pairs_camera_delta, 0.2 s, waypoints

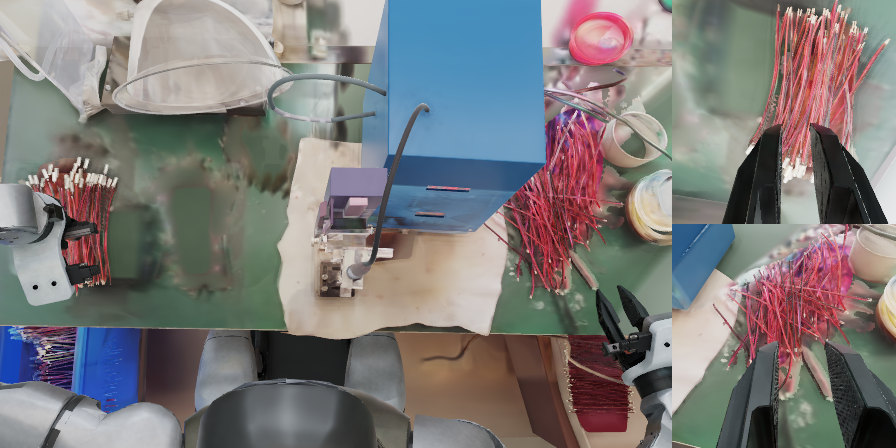R 353 93 756, -19 -81 56, 98 -17 9, 24. L -340 18 746, -7 15 99, -97 21 -10, 14. Camera 855, 6 -12 -99

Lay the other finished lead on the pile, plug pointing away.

R: position x=+0 y=+0 z=+0 rotation rx=+0.0 ry=-0.1 rz=+0.0 | L: position x=+12 y=+5 z=-4 rotation rx=-2.6 ry=+1.3 rz=-2.5 grip=+1
